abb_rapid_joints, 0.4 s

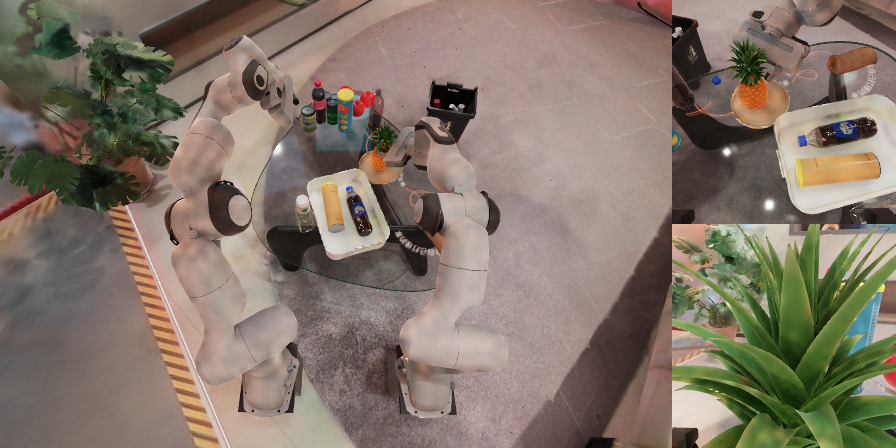R joints -7 58 8 -71 84 127 -78, 813 -163 151, 46 82 -35, 87 -49 0, 78. L joints 32 40 -48 -68 -1 103 124, 722 171 416, 3 -50 -86, -100 -6 0, 77. Camera -172 32 1251, 49 0 -87, 1 -100 0
T_ROB_R: MoveAbsJ [-7.1,57.7,7.7,-71.2,83.6,126.8,-78.5], vmax, fine, tool0;
T_ROB_R: g_MoveTo 78.0;
T_ROB_L: MoveAbsJ [32.2,39.6,-48.4,-67.7,-1.1,102.7,124.0], vmax, fine, tool0;
T_ROB_L: g_MoveTo 77.5;

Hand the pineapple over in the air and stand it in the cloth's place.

T_ROB_R: MoveAbsJ [-6.5,60.4,7.9,-67.2,83.7,127.5,-76.9], vmax, fine, tool0;
T_ROB_L: MoveAbsJ [32.3,39.6,-48.4,-68.0,-1.1,102.7,123.9], vmax, fine, tool0;
T_ROB_L: g_MoveTo 78.0;
